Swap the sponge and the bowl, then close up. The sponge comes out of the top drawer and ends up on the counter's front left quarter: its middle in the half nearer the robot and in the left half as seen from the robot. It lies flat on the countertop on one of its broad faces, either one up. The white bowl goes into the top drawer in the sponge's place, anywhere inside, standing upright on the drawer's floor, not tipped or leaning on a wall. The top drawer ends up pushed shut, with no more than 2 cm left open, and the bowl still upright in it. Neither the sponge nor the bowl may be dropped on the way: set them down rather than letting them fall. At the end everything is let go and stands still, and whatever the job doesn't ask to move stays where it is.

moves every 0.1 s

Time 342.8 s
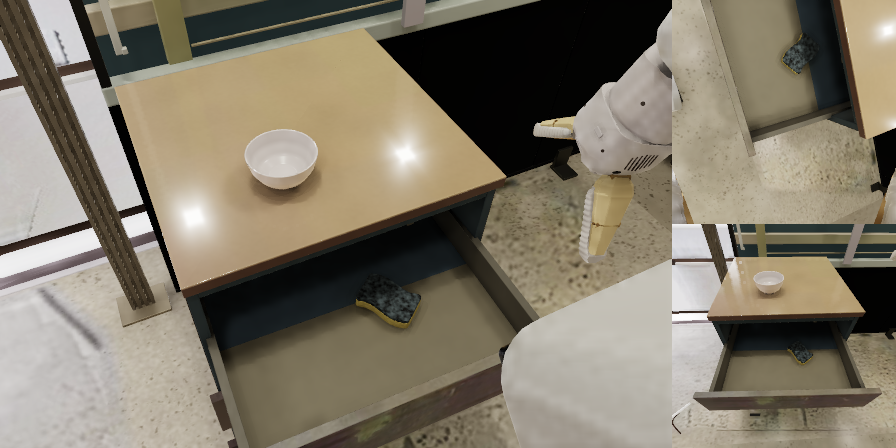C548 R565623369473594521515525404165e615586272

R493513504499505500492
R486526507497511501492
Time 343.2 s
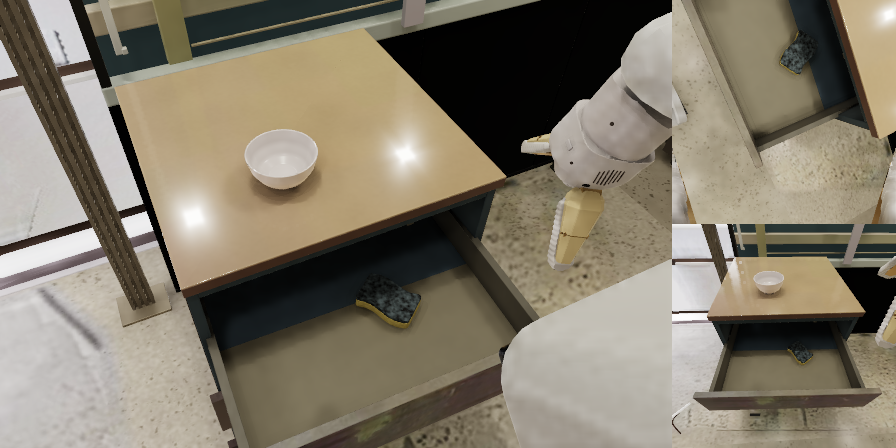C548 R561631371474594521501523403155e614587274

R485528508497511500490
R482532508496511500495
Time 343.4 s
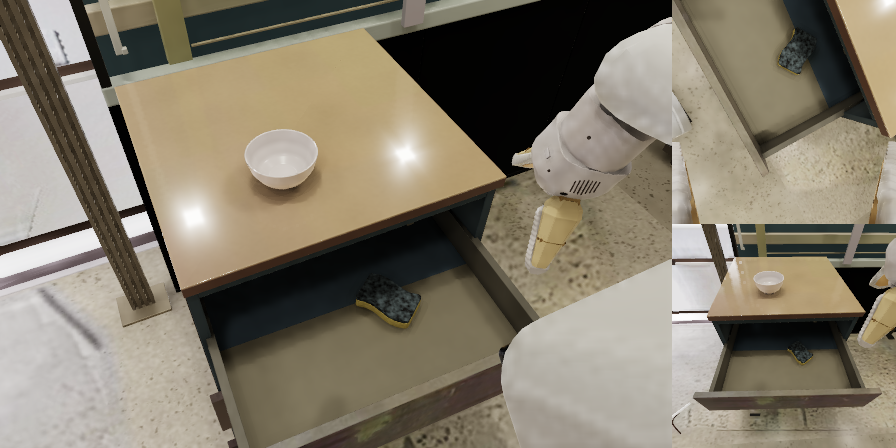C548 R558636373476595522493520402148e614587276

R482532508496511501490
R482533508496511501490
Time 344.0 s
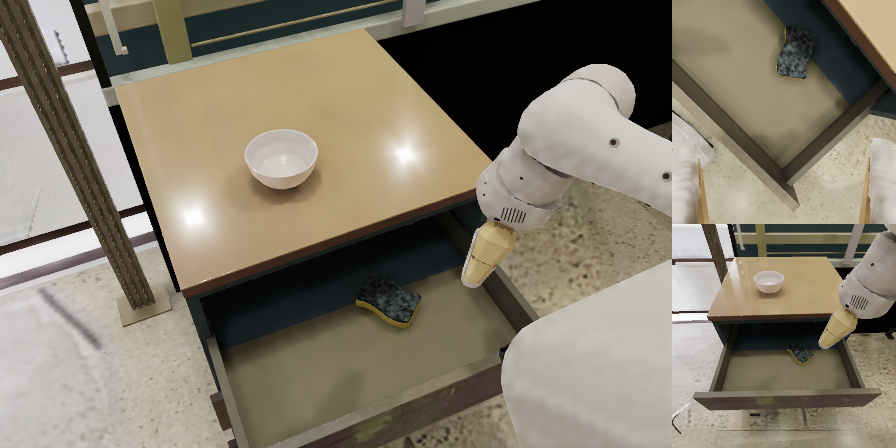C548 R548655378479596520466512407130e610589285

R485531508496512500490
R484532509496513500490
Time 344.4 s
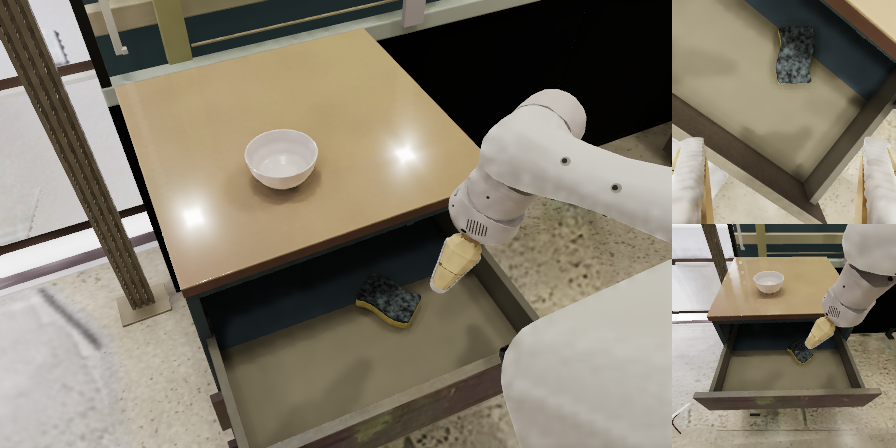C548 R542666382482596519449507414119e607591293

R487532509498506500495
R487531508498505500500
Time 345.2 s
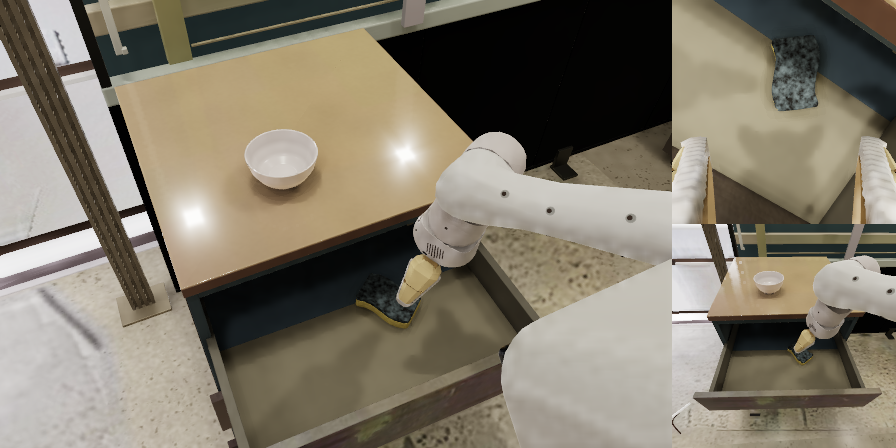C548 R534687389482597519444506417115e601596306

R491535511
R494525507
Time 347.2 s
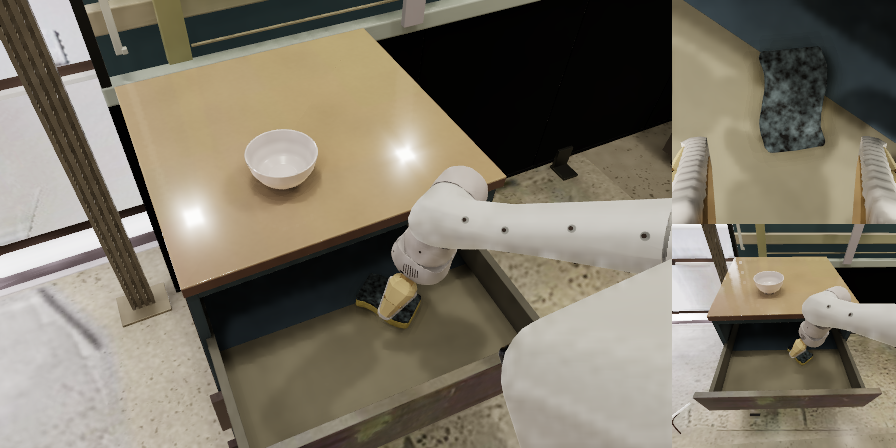C548 R528710397482597518444506417115e594604320

R493534511
R493535511
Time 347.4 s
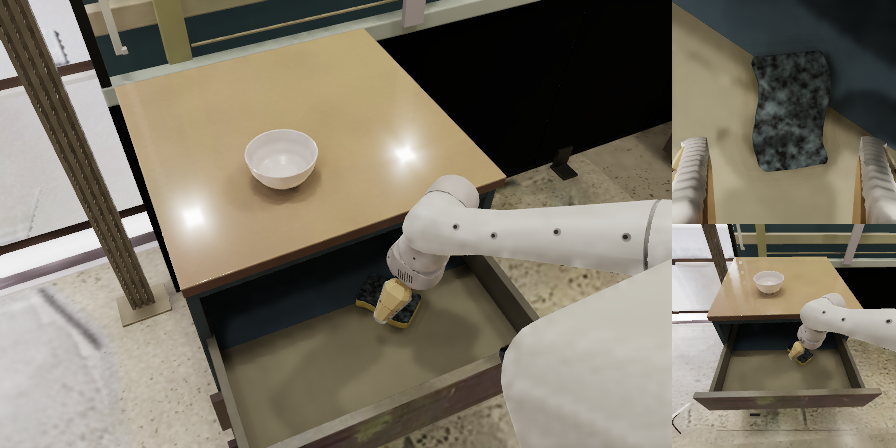C548 R527717400482597518444506417115e591607324

R493535511500501499500
R493535511
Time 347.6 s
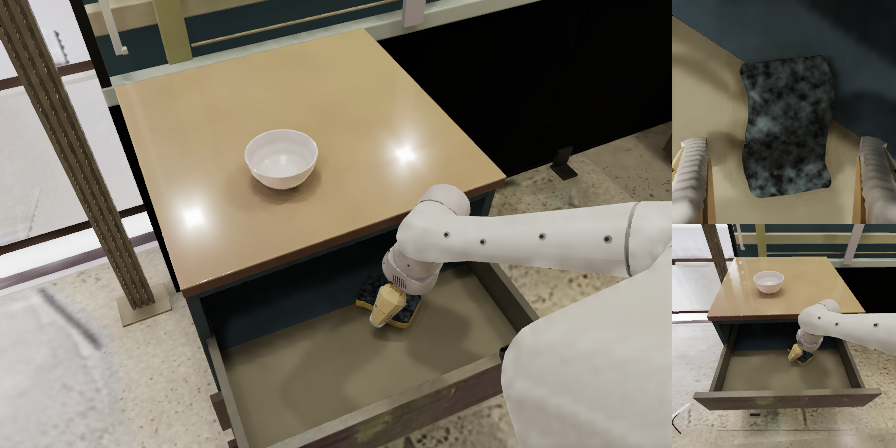C548 R525724402483597519444506418115e589610328

R495521506499500500460
R499507502499500500460
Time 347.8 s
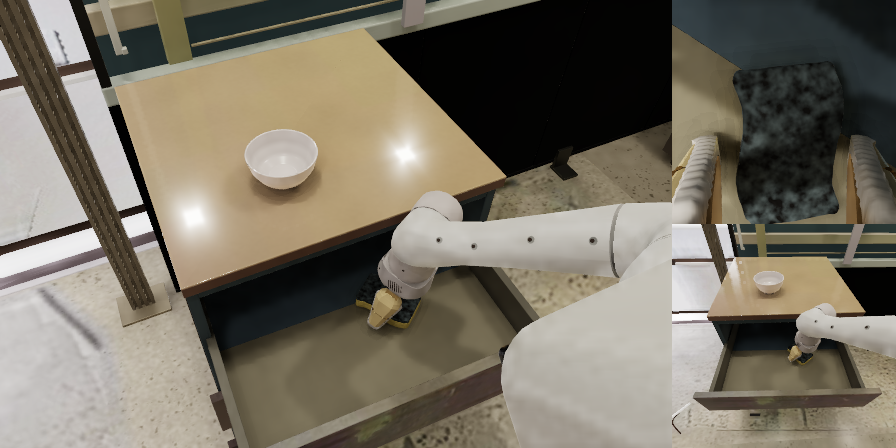C548 R524728403483597518444506417091e587612330

R500499501500500500460
R501499501500500500460
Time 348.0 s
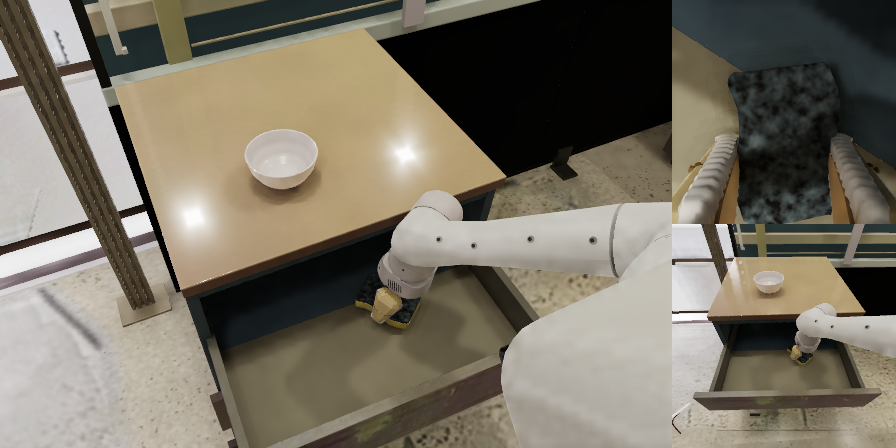C548 R524728403483597518444506417065e587612330

R501499501500500500460
R501499501500501500460
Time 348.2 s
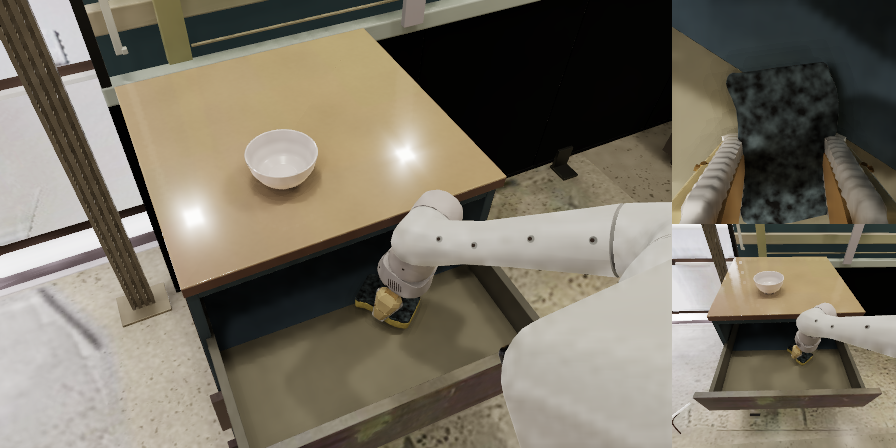C548 R524727403483597518444506417060e587612330

R501500500500501500460
R500500500500500500460
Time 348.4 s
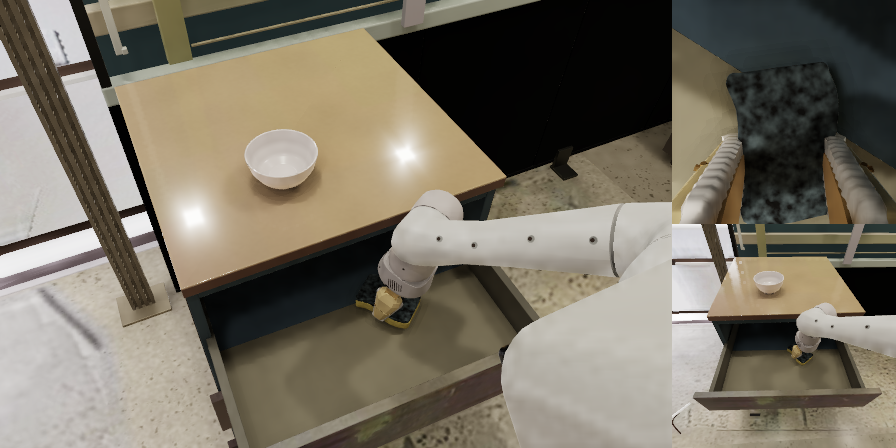C548 R524727403483597518443505418060e587612330

R504483495
R508466490
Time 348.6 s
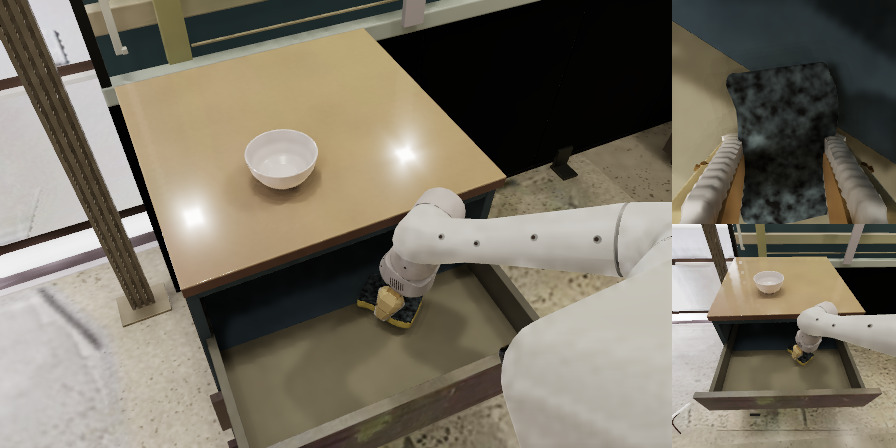C548 R526724402483597518444505418060e589610328

R510450487
R510446484
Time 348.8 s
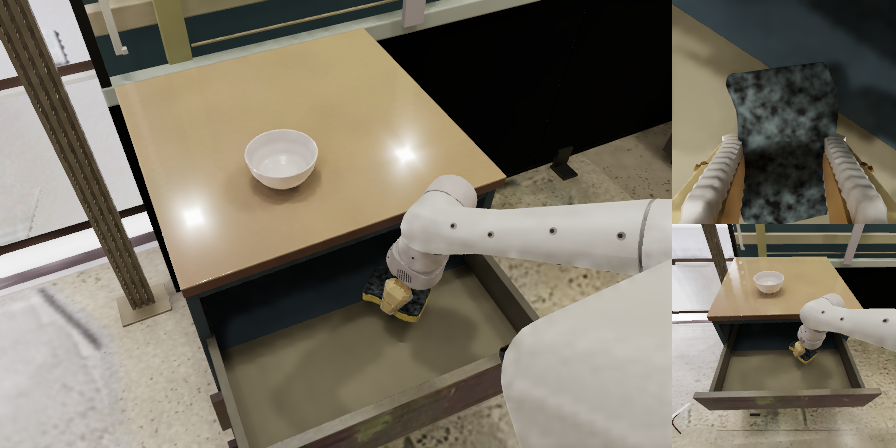C548 R527717400483597517444505418060e591607324

R505465491
R501487497
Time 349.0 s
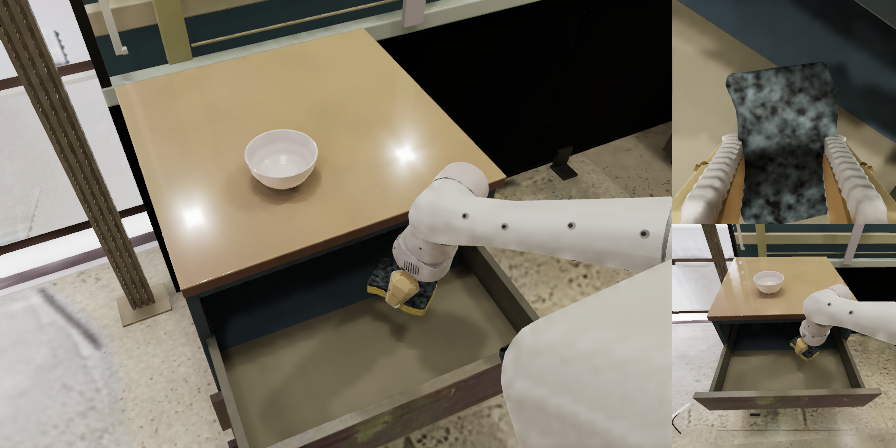C548 R529708398483597518443506418060e594603319

hold
hold
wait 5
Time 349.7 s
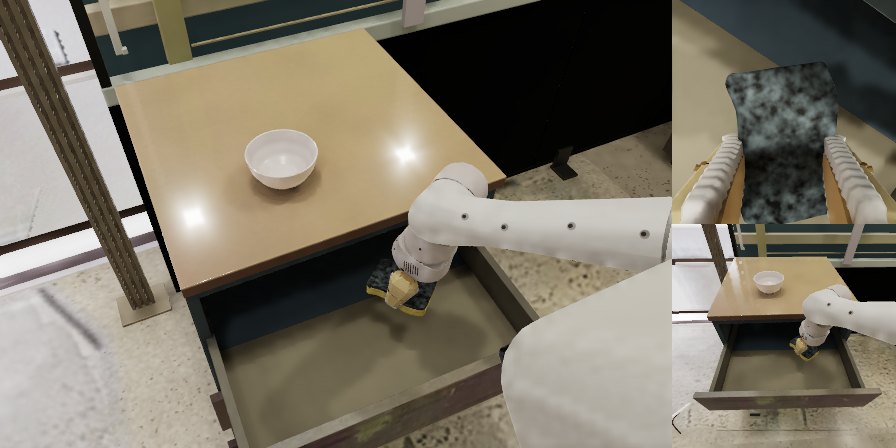C548 R529708397483597518444506418059e594603319

R494485492
R489470483
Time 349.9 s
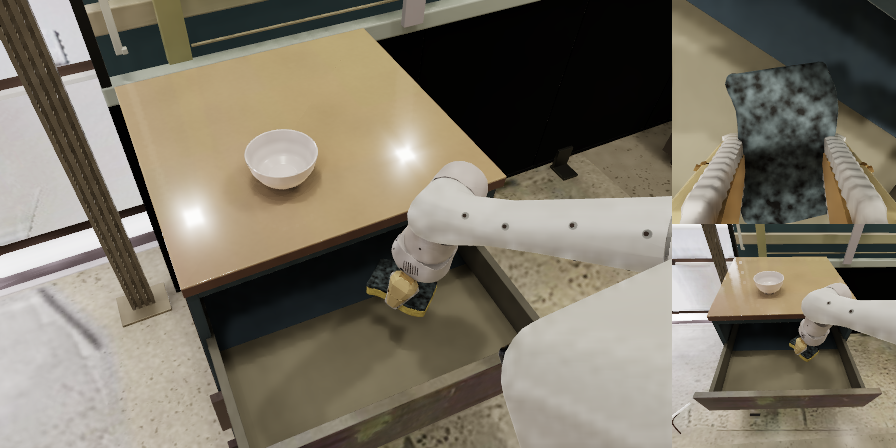C548 R529707396483597518443505418059e594603318

R482456477502500501490
R481451475
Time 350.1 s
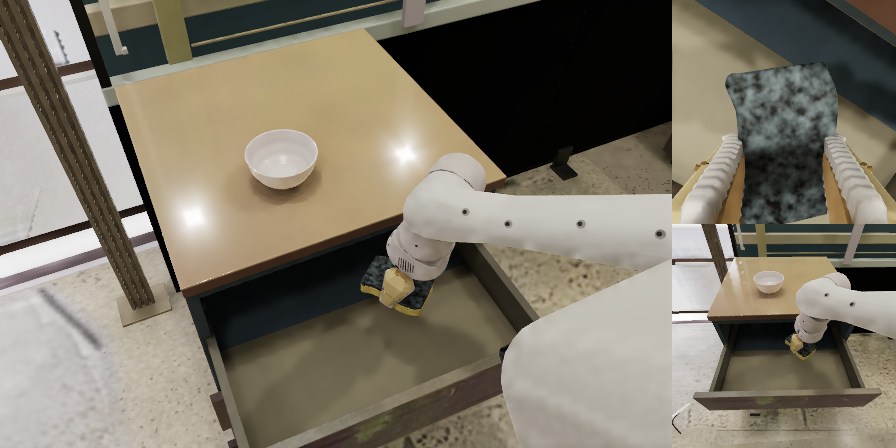C548 R525696390483597518443506418059e595598313

R480448474502499502490
R479448474
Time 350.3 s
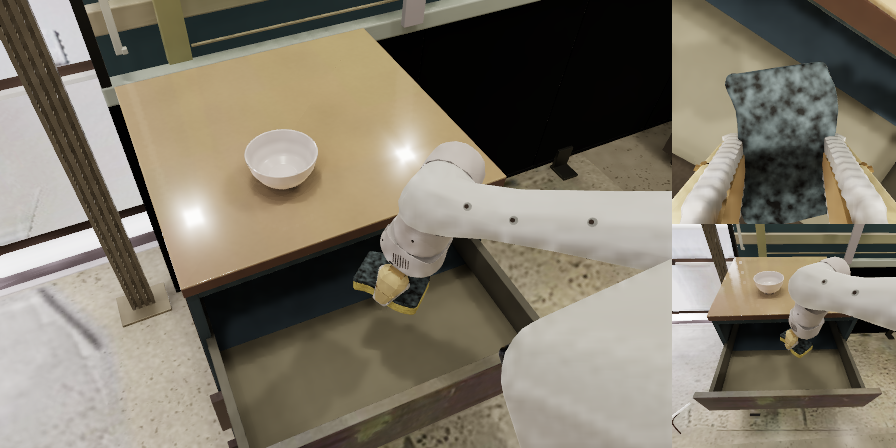C548 R521686384482597519443506418059e596595308

R478448475
R476448475502500502490
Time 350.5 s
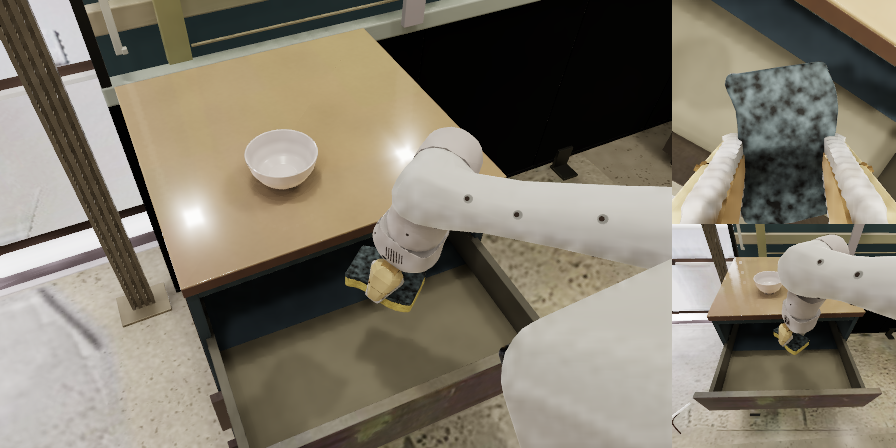C548 R517676379482596519443506418059e596593304

R469451480503500502490
R463453485502499502490
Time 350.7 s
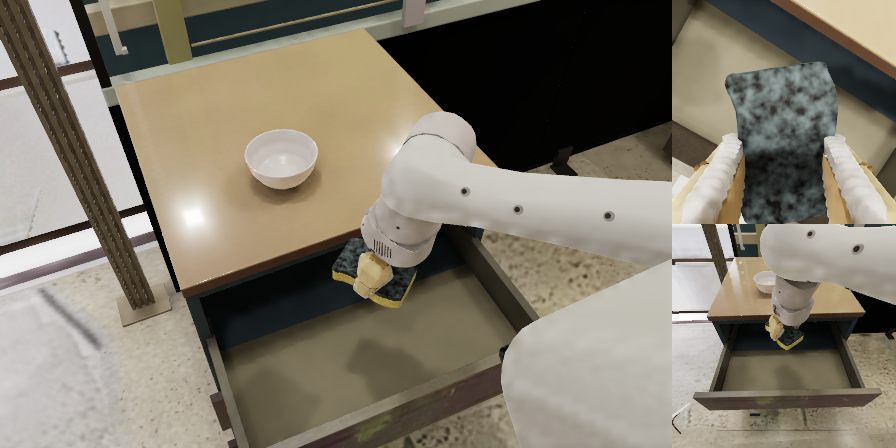C548 R512667375481596521442506419059e596592302

R460466494
R462478502502499502490
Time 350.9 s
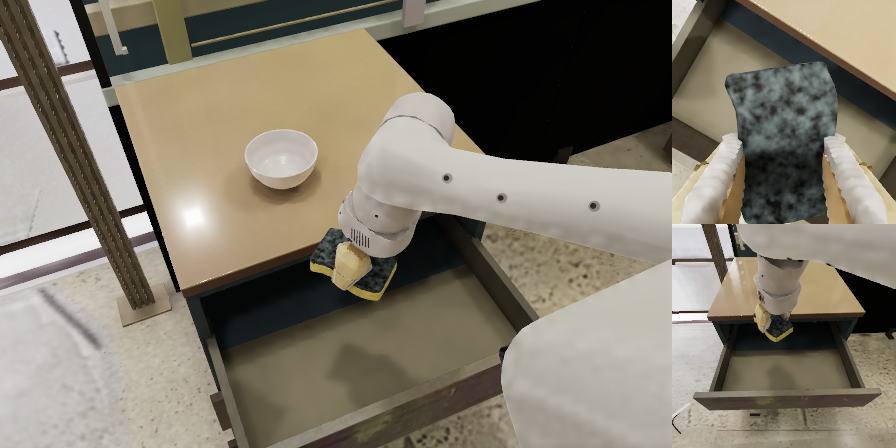C548 R504660374480596522443506418059e592592303

R464485506
R477491504
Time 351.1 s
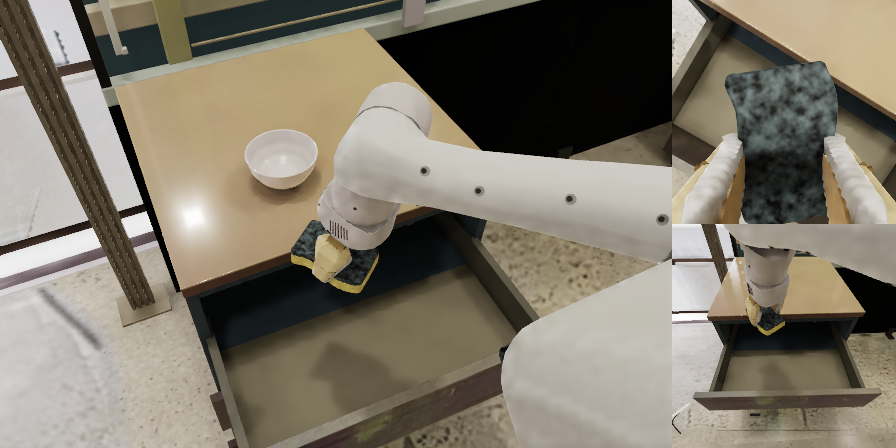C548 R499658375479595522443507418059e589592306

R476497509
R472498515501501501490
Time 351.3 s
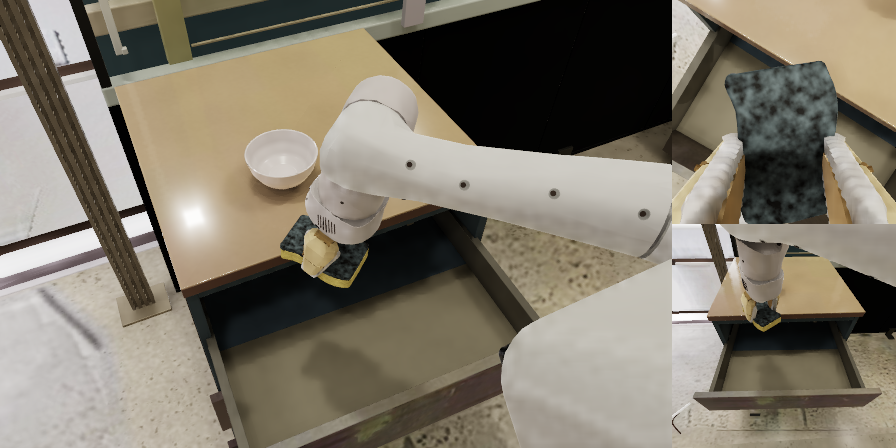C548 R495657376479595523443507418059e587593308

R463500516
R476500510
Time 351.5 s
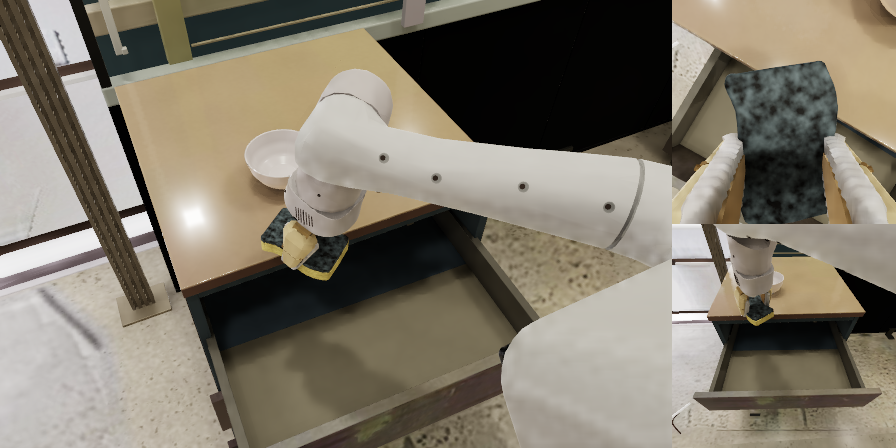C548 R487656380478595523443507418059e580595313

R476503512
R472502517501500501490
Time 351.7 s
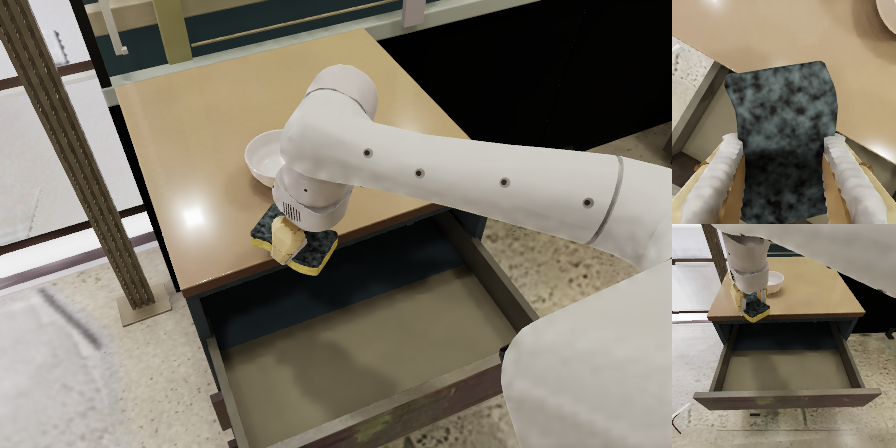C548 R483656382478595524442507418059e576596315

R465505518
R477504513
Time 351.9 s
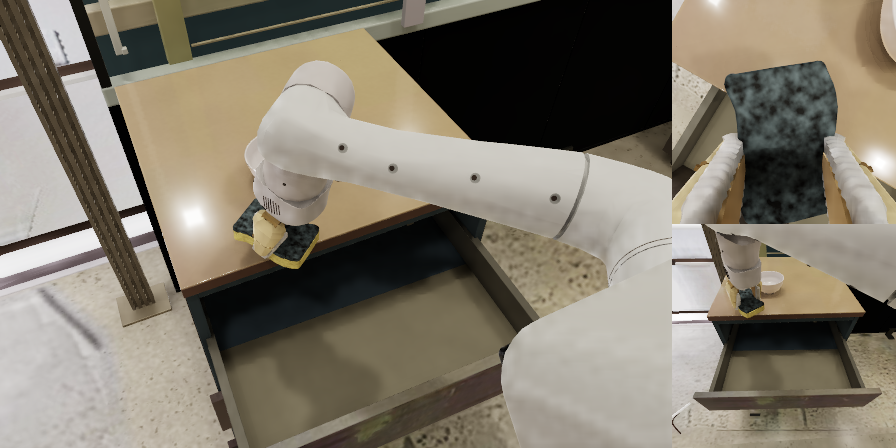C548 R477657385477594524443507418059e571598319

R477504513
R472502517501501501490
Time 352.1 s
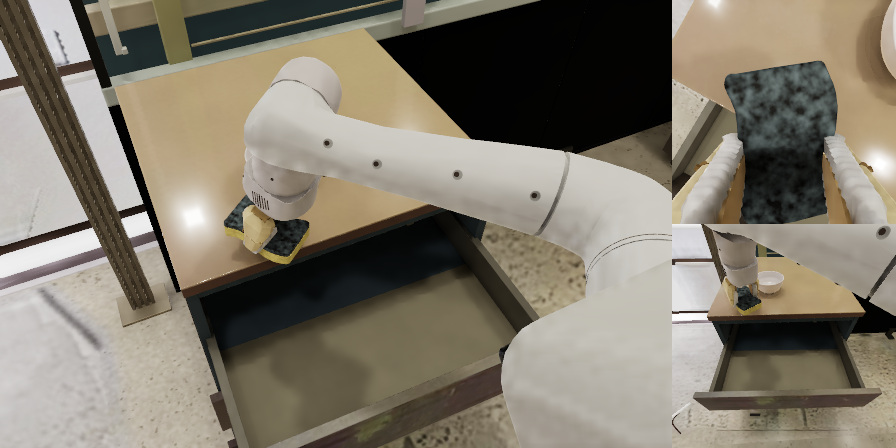C548 R474657387477594524442507419059e568599320

R465505518
R477504512
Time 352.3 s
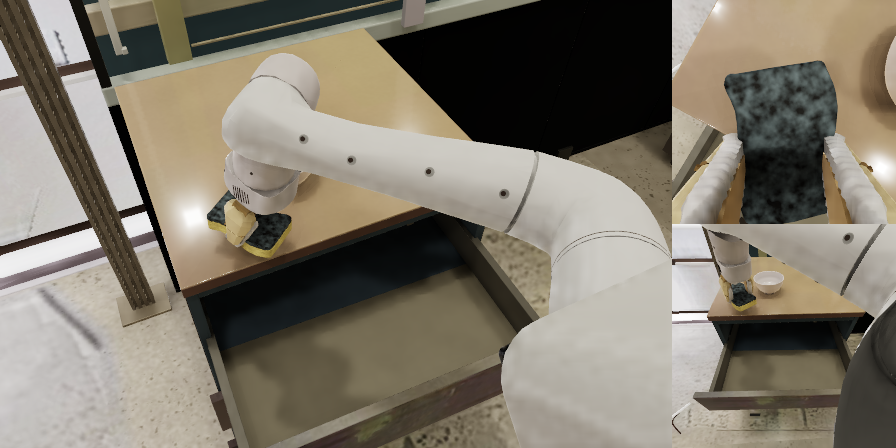C548 R467657390476594525442507419059e562602323

R477506513
R476505516501500501490
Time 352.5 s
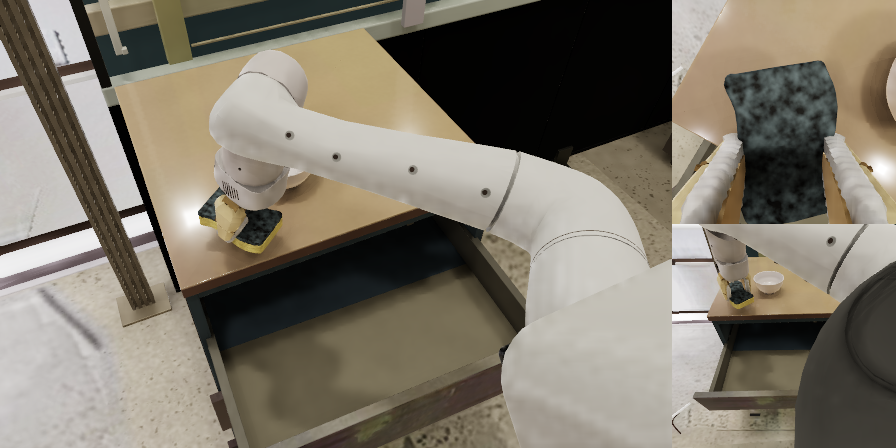C548 R462658393476594525442507419059e557604325

R475508513
R482510510500500499490
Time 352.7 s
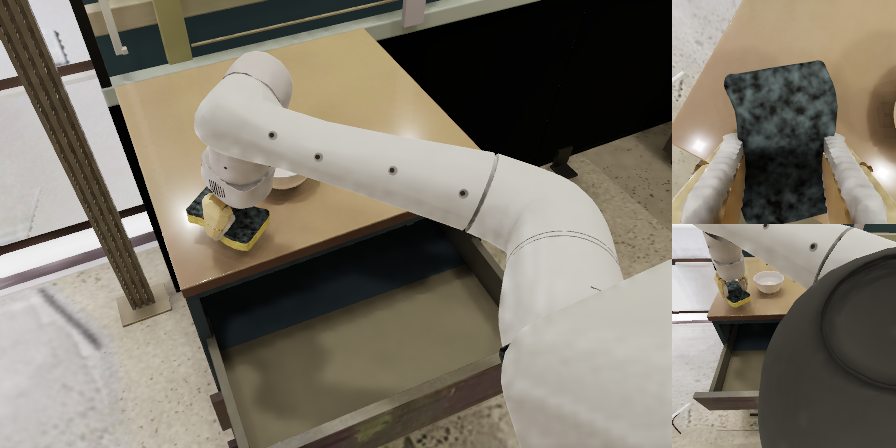C548 R458659395475594525442506419059e553606327

R486511508499500498490e477507504
R488511507e479506503
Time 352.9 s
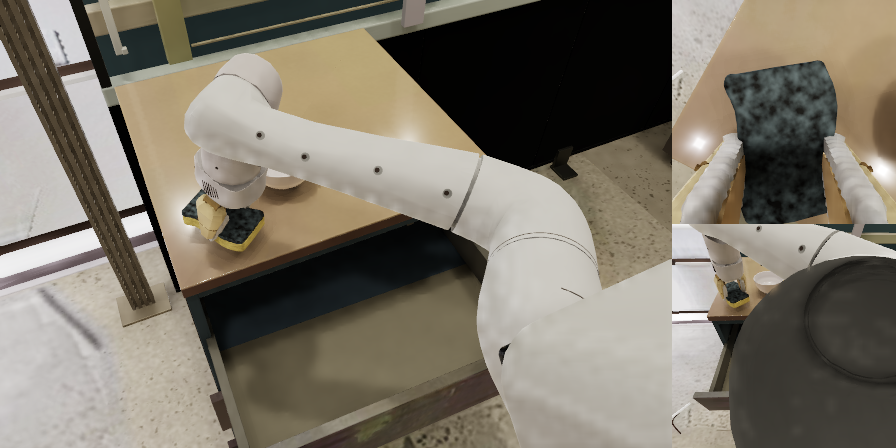C548 R456662397477594524442507419059e548608328

R493506504
R497506502499500499490
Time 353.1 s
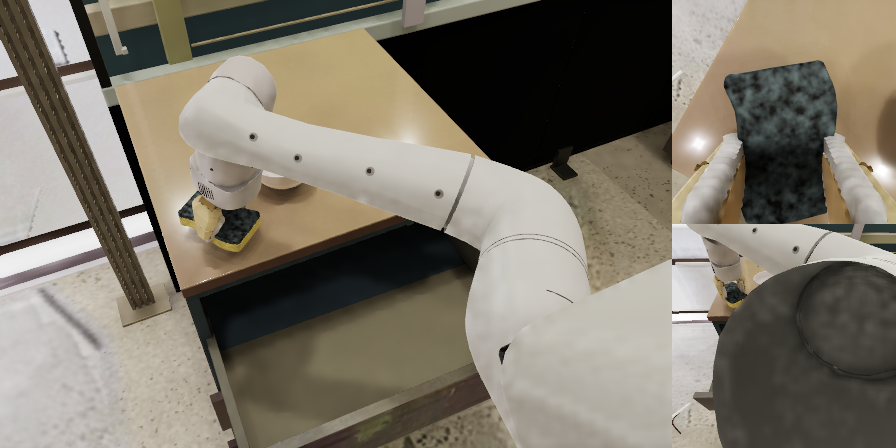C548 R454663397477594524442507419058e546609328

R499508501499500498490
R499509501
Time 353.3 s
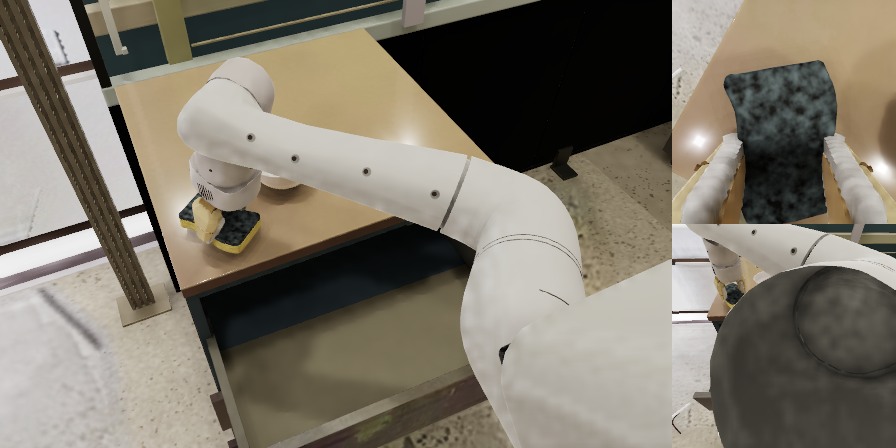C548 R454664397478595523442506419058e546609329

R499507501499500499490
R500506501
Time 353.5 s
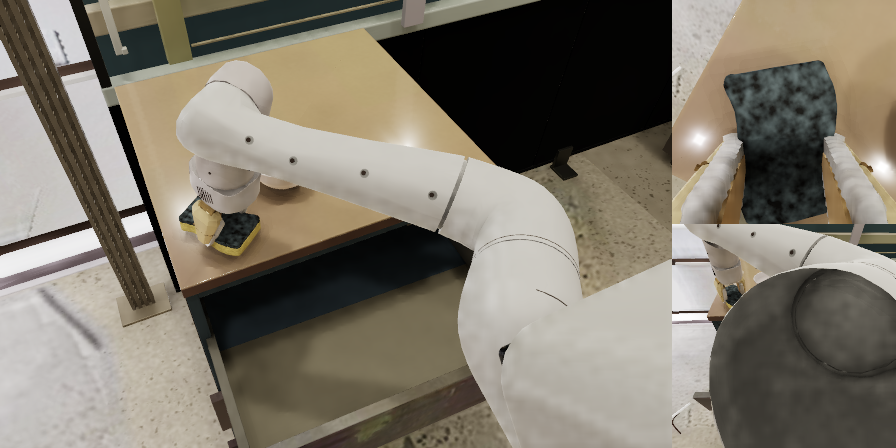C548 R454665397479595522442506418058e545610329

R500506502499500499490
R500506502e493499498
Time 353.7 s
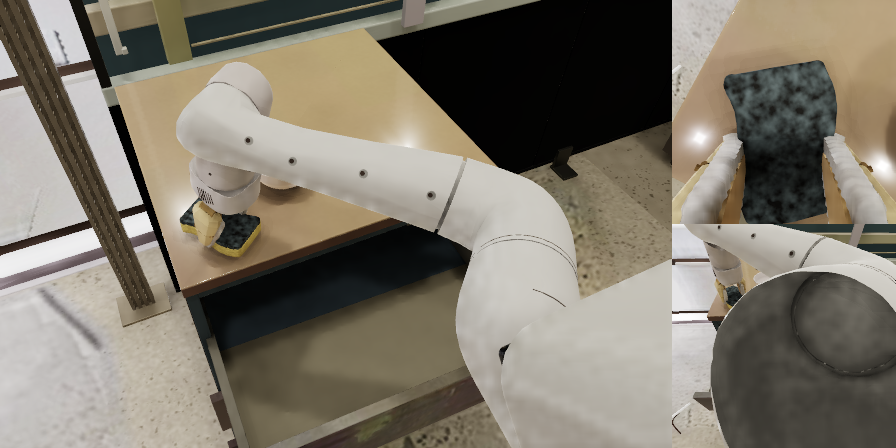C548 R454666397479595522443506418058e545610329

R500506501499500498490e492498497
R500503500500500499538
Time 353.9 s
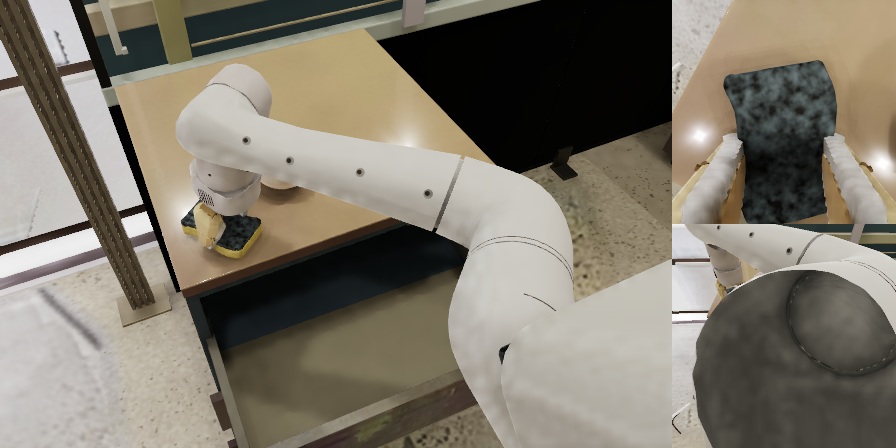C548 R454667398480596521442506418058e543609328

R499501500500500500538
R500500501500500500531
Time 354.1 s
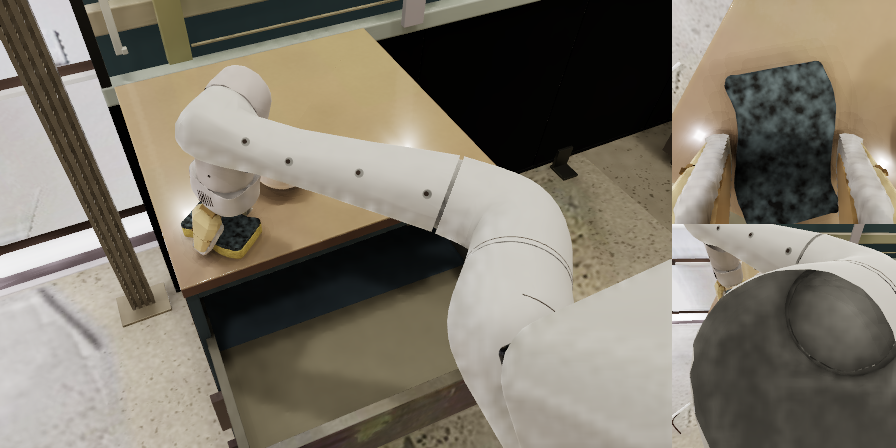C548 R454668397480596521443506418089e543609328

R500500501500500500511
hold
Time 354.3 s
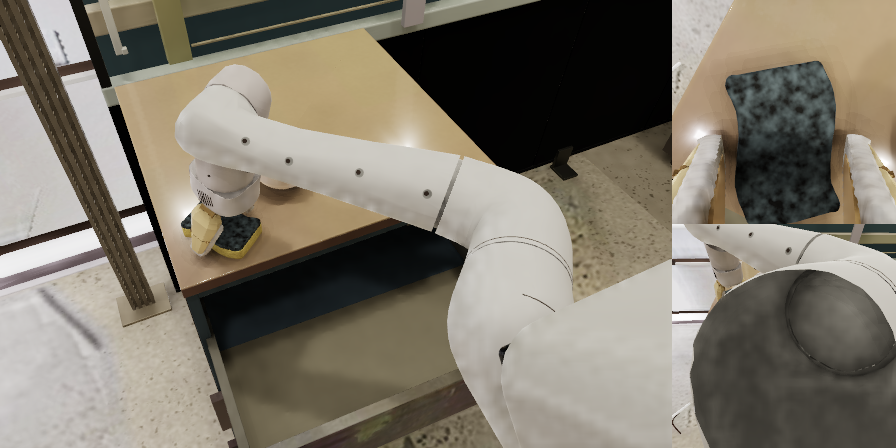C548 R454668397480596521443506418095e543609328

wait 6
R500481501504495499500
R500463501508489499500
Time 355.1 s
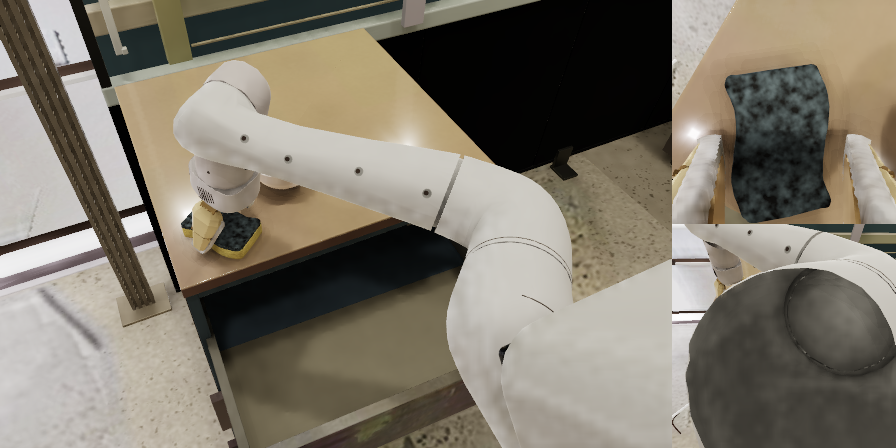C548 R454664398480595523447510416095e543609328

R501453500509486500500
R504455501509486500500
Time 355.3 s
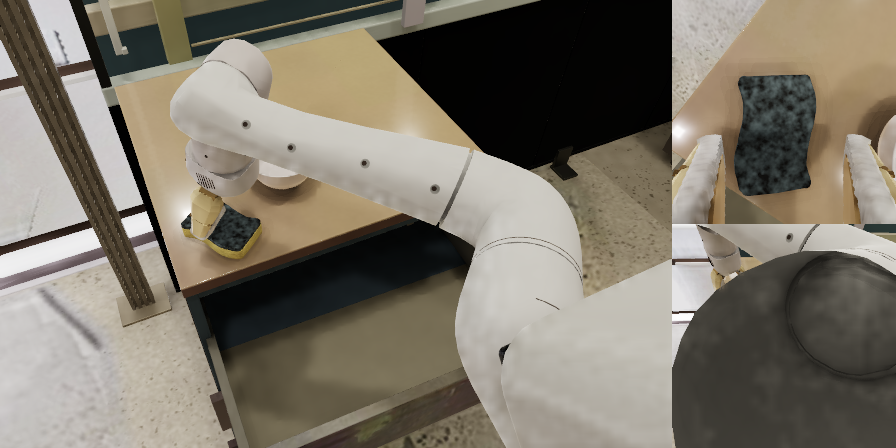C548 R455657398478594526454514412095e544607326

R509468504508485499500
R512479505506485497500
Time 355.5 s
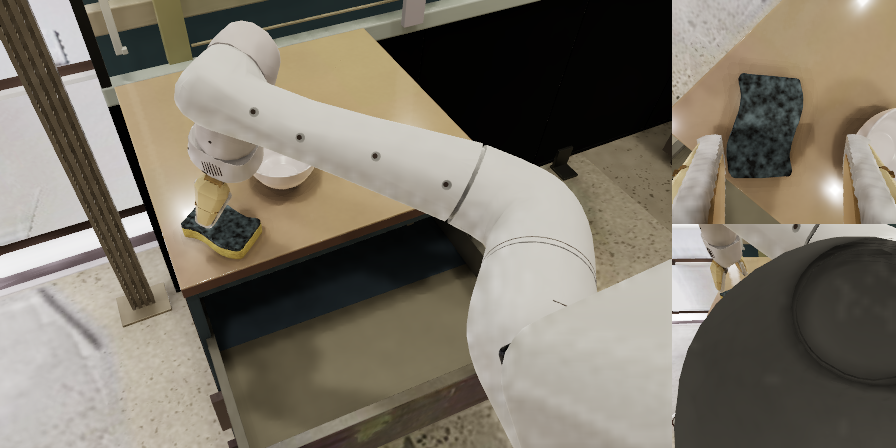C548 R457649399476592529468521408095e546605325

R517489508505484495494
R519493509505483495494e508494496
